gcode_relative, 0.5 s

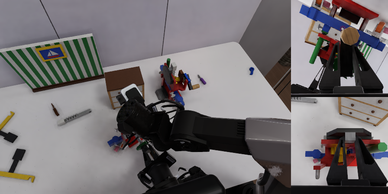R 317 2 157, 72 24 -65, 31 -95 -1, 14. L 220 -25 80, 89 11 -44, -31 85 -42, 15. Camera 58 25 663, 51 -13 -85, -26 -97 0

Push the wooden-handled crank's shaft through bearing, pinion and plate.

T1 G91 G1 X0.0 Y0.0 Z0.0 A0.0 B0.0 C0.0 S0.0
T2 G91 G1 X11.5 Y3.0 Z-1.7 A0.0 B0.0 C0.0 S0.0
